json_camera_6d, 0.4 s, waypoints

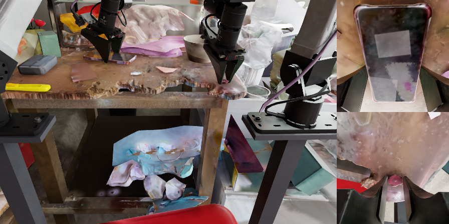R 161 -100 693, -10 73 67, 93 -17 32, 25. L -208 -204 846, -33 78 54, 25 -48 84, 81. Camera 274, 3 -86 -51
{"right": {"position": [0.161, -0.100, 0.693], "rotation": [-0.348, -0.658, 0.668, 0.932, -0.166, 0.323], "gripper": 0.025}, "left": {"position": [-0.208, -0.204, 0.846], "rotation": [-0.912, -0.407, 0.037, 0.248, -0.479, 0.842], "gripper": 0.081}}

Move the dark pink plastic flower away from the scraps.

{"right": {"position": [0.161, -0.104, 0.694], "rotation": [-0.338, -0.673, 0.658, 0.935, -0.160, 0.317], "gripper": 0.040}, "left": {"position": [-0.208, -0.204, 0.845], "rotation": [-0.912, -0.408, 0.037, 0.248, -0.477, 0.843], "gripper": 0.087}}
